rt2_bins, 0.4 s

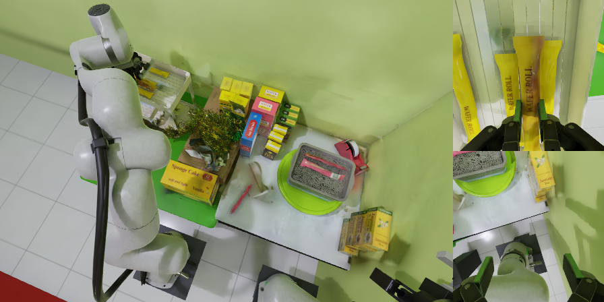R 149 -369 506, 25 -7 -97, -26 -96 0, 91. L 598 620 260, 0 1 -100, -100 10 0, 24. Camera 107 26 1134, 33 12 -93, 34 -94 0

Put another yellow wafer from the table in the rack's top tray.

0 128 128 128 128 128 128 0 128 128 126 128 128 128 189
